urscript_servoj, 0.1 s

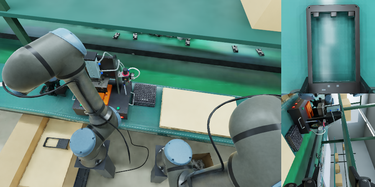R joints -169 -102 -89 -157 135 -257, 116 -507 364, 54 83 -12, 14 5 99, 48. L joints -32 -108 -119 -45 90 -32, 377 561 14, 0 0 -100, 100 -1 0, 71. Camera -196 -48 930, 56 3 -83, 9 -100 3
servoj([-2.9460, -1.7883, -1.5609, -2.7415, 2.3615, -4.4893]) # right
rq_move(115) # right
servoj([-0.5662, -1.8821, -2.0720, -0.7877, 1.5705, -0.5563]) # left
rq_move(49) # left

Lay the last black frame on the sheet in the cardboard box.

servoj([-0.5656, -1.8678, -2.0646, -0.8098, 1.5705, -0.5555]) # left
rq_move(165) # left
